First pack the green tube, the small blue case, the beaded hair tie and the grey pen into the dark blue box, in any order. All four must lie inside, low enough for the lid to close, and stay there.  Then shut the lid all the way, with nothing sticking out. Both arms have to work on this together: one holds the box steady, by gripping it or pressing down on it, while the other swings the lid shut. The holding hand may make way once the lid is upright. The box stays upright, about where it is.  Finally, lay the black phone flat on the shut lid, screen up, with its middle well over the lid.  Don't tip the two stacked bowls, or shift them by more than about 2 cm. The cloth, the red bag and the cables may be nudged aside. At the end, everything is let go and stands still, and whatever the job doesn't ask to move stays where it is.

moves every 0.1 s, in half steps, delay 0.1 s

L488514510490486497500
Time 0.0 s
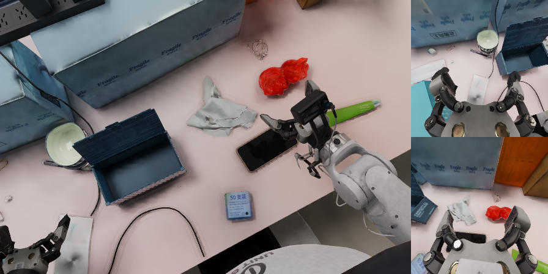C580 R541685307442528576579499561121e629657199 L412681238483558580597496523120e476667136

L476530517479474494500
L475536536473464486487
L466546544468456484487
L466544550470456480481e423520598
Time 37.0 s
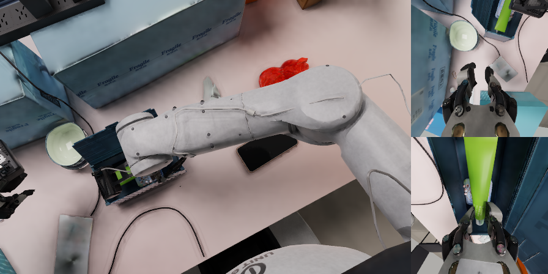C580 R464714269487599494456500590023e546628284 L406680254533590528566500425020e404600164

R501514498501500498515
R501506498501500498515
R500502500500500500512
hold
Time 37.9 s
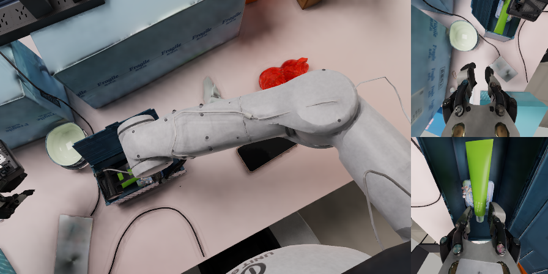C580 R464716268488599494456501590036e546629284 L407680255533590528565500424021e404600165

R498424499497500505500 L578488585508520497518
R504428497495500511500 L590490600508522497515
R532448478490502520494 L597498601509524496508
R553464458489502526494 L589506595507522495500
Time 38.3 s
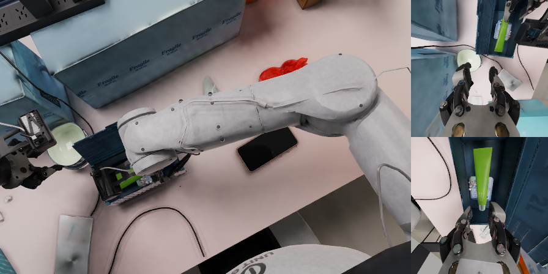C580 R466704267483598490456501590035e552625288 L423678272539588528554503416039e405600178

R551496461491498522500 L559518560505518496500
R534516468491498518500 L536522527504514497500
R520516483495500509500 L510516507
R510506494 L505504503
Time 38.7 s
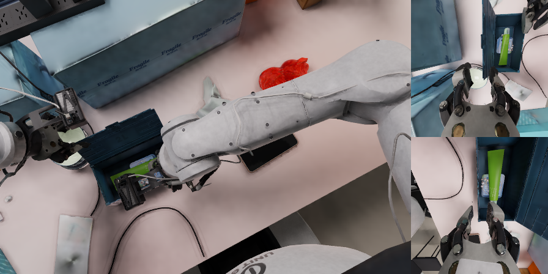C580 R474703261469594485456500590031e566627294 L433681282544586526544505410039e407603191

hold
hold
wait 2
R498514499 L505514496
R498528499 L507528490
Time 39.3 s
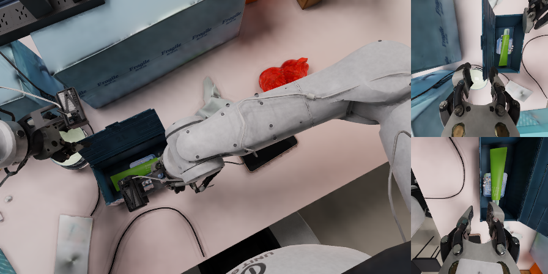C580 R474704260468593485456500590031e568628294 L434682282545586526543505410039e407604191

R504532497 L506530488
R502526496 L504522488
R501522498 L502518492
R501520498 L504518493e501488503
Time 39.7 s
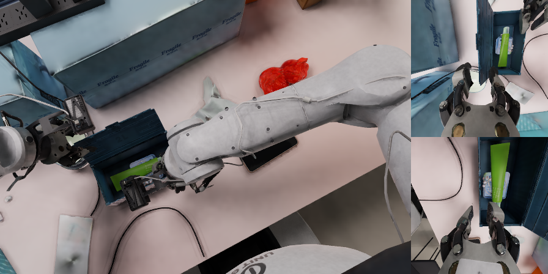C580 R474709260468593485456500590031e567630293 L435687281545586526543505410039e407606190

R501512498498500499470 L500510496500500500486e502482505
R501506498498500499470 L497504496499502502486
R499502497500500500483 L498500499502500501492
hold
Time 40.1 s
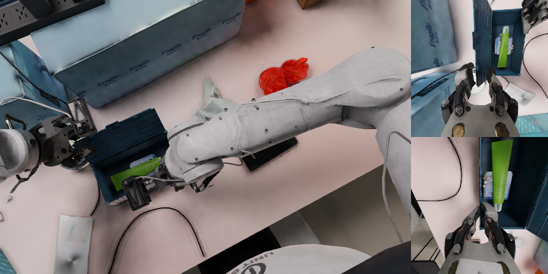C580 R475711260468593484456500590003e567631293 L436688280545585526543505410026e407604191

hold
hold
hold
hold
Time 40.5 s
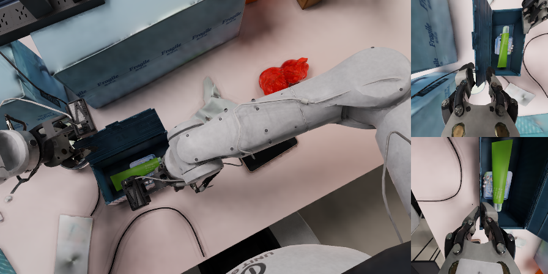C580 R474711260468593484456500590003e567631293 L435688280545585526543505410026e407604191

hold
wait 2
L503498495
L505494489502500501500
L510492480504500502500
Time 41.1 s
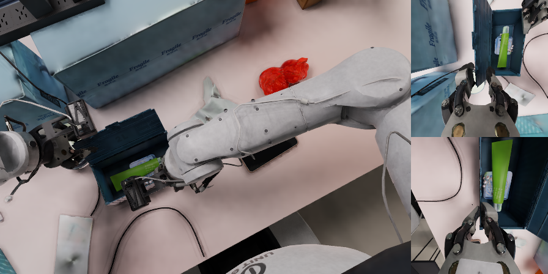C580 R474711260468593485456500590003e567631293 L436688279545585527543506410026e407604189

L514490473505500503500
L516492468505502503500
L517494466505502503500e494482463
L515498467505500503500e495484466
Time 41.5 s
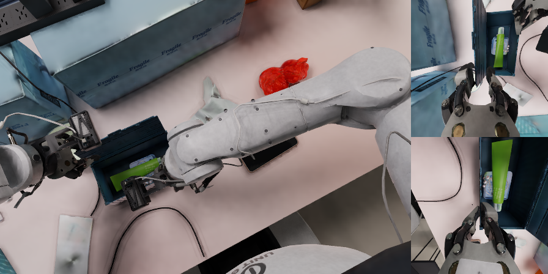C580 R474711260468593485456500590003e567631293 L438686274543585530543510410026e405602182

L514500469505500503500
L514502473509500505500
L513504475512502506500
R502500501500500500524 L510504480509502505500
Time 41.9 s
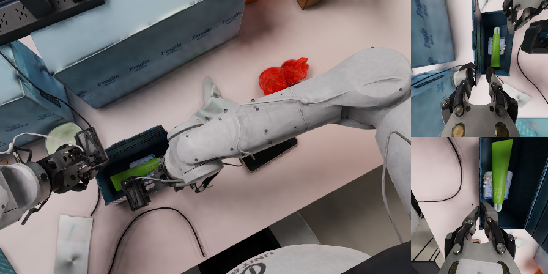C580 R474711260468593485456500590003e567631293 L440686269540584536543518411026e404601175

R502500501500500500524 L510504485505500503500
R499486502513490505517 L507504490507500504500
R497470505527480509500 L505506489505500503500
R500462504529482508500 L506504488505500503500
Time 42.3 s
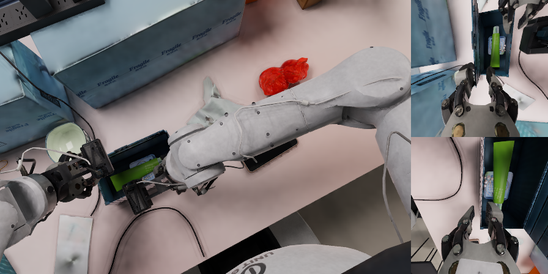C580 R475710260467594489452494587025e567630293 L442687266537583541542524412026e404601170

R504464506526488507500 L505504489505500503500
R530470507518496500520 L505506489506500501500
R557474511512502495520 L505506489505500503500
R587486522506504492538 L506506488505500503500
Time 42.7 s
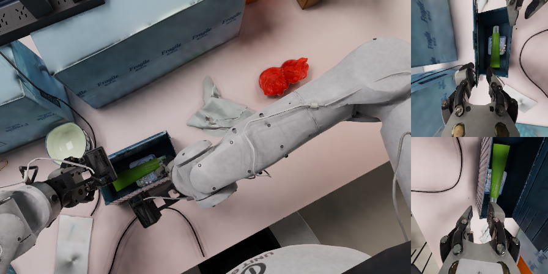C580 R479704260466594501446480582038e569625295 L442687265536582545541529414026e404602167

R606496530503504490528e593498512 L506506488507502504500
R618516542499504488540e610506505 L508508484509500505500
R619528545495504488528 L511510483512500504500
R617540553496504487517 L513514480515500506500
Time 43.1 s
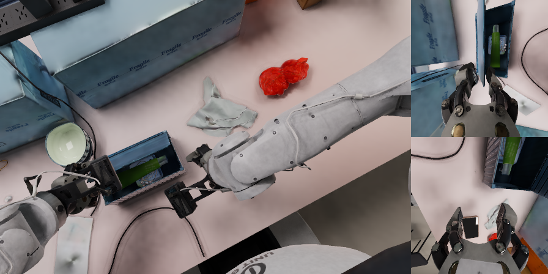C580 R501705266473596502446483583087e587624296 L443688263533580550540537416026e405603162

R613544556495504488505 L512518477516500508500
R612544557495504488500e601500473 L515522472516500508500
R615544557496504487500e595502468 L515524470519500507500
R607544546493504487500 L518532469519500507500
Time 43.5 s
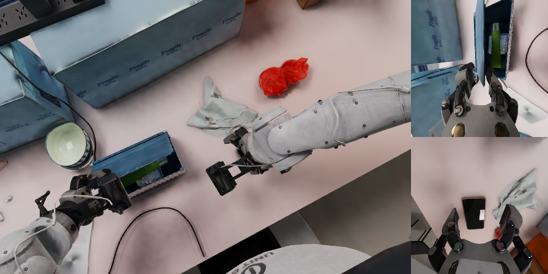C580 R525715277482598498446492583098e607623293 L445691259527574562537551422026e405604156

R598540541495504488500 L518538469517500506500
R562536527497504489500 L515536472512502506500
R530532511497502492500 L511532479511500505500
R507516504 L507524486509500505500
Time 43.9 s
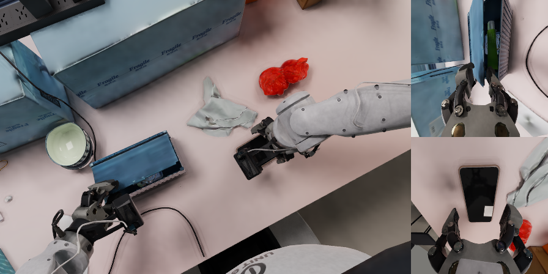C580 R541723283490599495447499585098e617623289 L447697255523567571533563430026e406606153

R503504504 L506522488505500503500
R498498504 L509516482
L513516475
R498498504 L520510461
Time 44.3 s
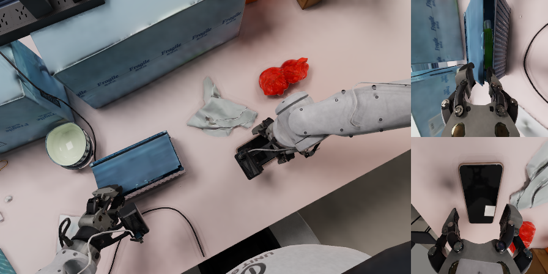C580 R542724283491599494447500585098e616624289 L449700252522564574532567433026e406607152

L523504451
L505490464486490497500
L481478484474480493500
L439440514471478492500
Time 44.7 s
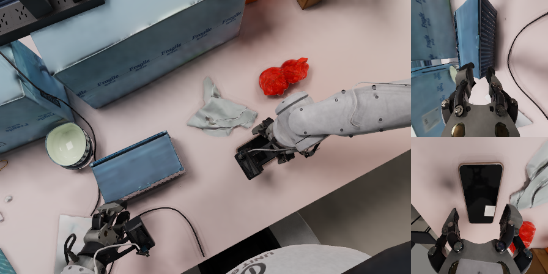C580 R542724283491599494447500585098e616624289 L450701243519570569537560429026e408606147

L406420526465478489500
L377416543469482486500
L365428545469484482500
L356446545465484480500
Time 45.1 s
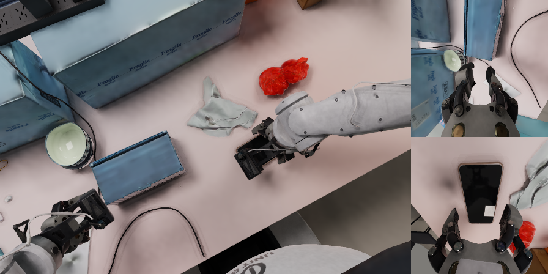C580 R542724283491599494447500585098e616624289 L433689246521584549554532422026e409603145

L357458546464486477500
L384470537472488481500e480506587
L408476530480488487500e489470582
L460494513489494490500
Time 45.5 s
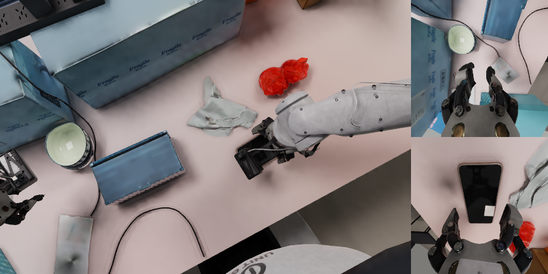C580 R542724283491599494447500585098e616624289 L409681253532589531564504423026e405601159

L475494505e500476522
L491496500
hold
hold
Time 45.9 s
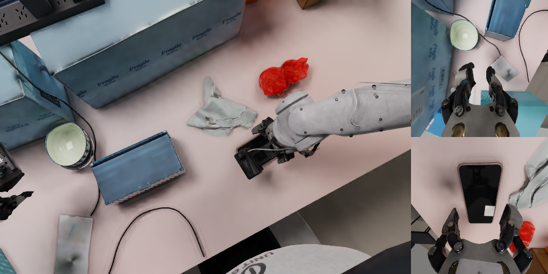C580 R541724283491599494447500585098e616624289 L405680254533590529565500424026e405597165

hold
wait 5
R498514499
R496526498
R501528494
